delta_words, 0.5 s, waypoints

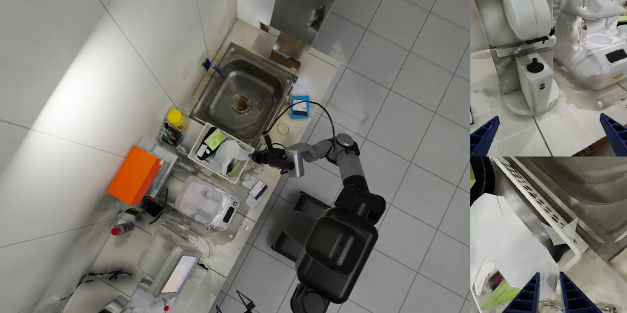R 77 1443 171, -60 76 25, 80 54 26, 22. L -34 1338 -465, -56 27 78, 81 -1 58, 103. Camera 1538, 0 99 11, 100 0 0

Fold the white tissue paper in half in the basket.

R near 1 tipaway 0 close 10
